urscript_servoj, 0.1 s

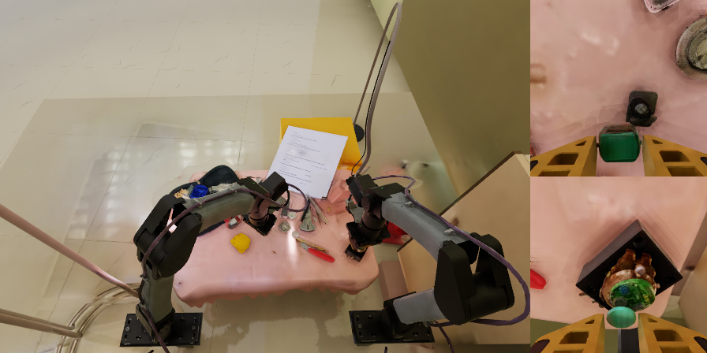R joints 15 84 53 -62 0 5, 210 -253 67, -6 -1 -100, 18 -98 0, 17. L joints -45 114 80 -49 -3 -5, 287 40 35, 12 -5 -99, -62 -78 -3, 24. Camera -114 20 894, 57 1 -82, -1 -100 -1
servoj([0.2575, 1.4673, 0.9227, -1.0907, -0.0001, 0.0805]) # right
rq_move(209) # right
servoj([-0.7783, 1.9894, 1.3975, -0.8500, -0.0479, -0.0958]) # left
rq_move(188) # left

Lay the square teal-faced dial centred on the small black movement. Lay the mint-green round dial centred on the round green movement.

servoj([0.2345, 1.4291, 0.9162, -1.0697, 0.0005, 0.0072]) # right
rq_move(225) # right
servoj([-0.7695, 1.9917, 1.4277, -0.8389, -0.0058, 0.0049]) # left
rq_move(203) # left
